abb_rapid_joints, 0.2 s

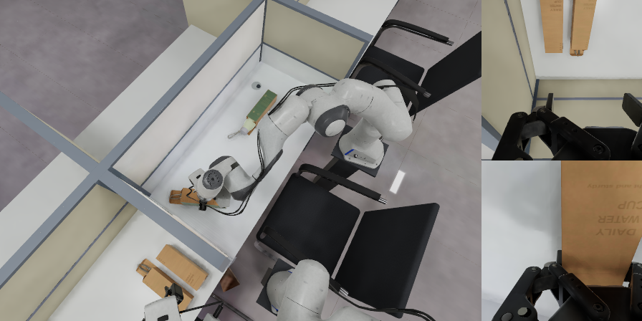R joints 36 59 24 -71 -39 135 46, 502 240 37, 22 10 -97, -43 90 0, 67. L joints 6 -52 26 -152 8 128 25, 355 587 397, 47 0 -88, 4 100 2, 88. Camera 223 363 1166, 19 -31 -93, -86 -52 0
T_ROB_R: MoveAbsJ [35.9,59.1,23.9,-70.9,-38.7,134.9,46.1], vmax, fine, tool0;
T_ROB_R: g_MoveTo 67.4;
T_ROB_L: MoveAbsJ [6.3,-51.9,26.0,-151.6,8.3,128.4,25.4], vmax, fine, tool0;
T_ROB_L: g_MoveTo 87.5;

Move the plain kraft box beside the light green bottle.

T_ROB_R: MoveAbsJ [34.9,56.5,24.5,-73.3,-38.2,134.4,45.9], vmax, fine, tool0;
T_ROB_R: g_MoveTo 67.2;
T_ROB_L: g_MoveTo 87.6;
